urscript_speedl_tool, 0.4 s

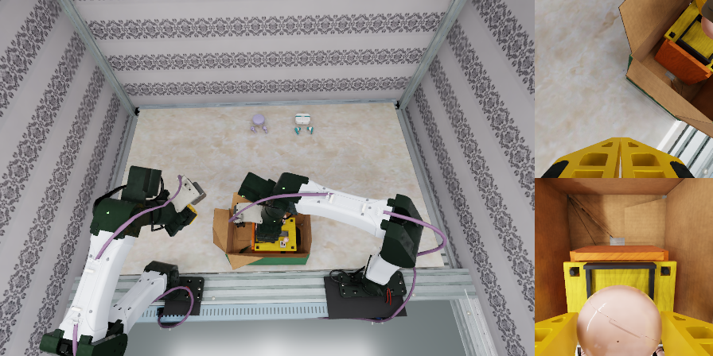R -20 804 293, -24 97 0, 1 0 100, 51. L -213 726 304, 44 83 34, 63 -1 -78, 0. Camera 956, -1 87 49, 100 1 0

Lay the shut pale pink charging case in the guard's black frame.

speedl(in_tool([-0.002, -0.001, 0.012, 0.00, 0.00, 0.00]), a=5) # right
rq_move(230) # right
speedl(in_tool([0.000, 0.000, 0.000, 0.00, 0.00, 0.00]), a=5) # left
rq_move(255) # left
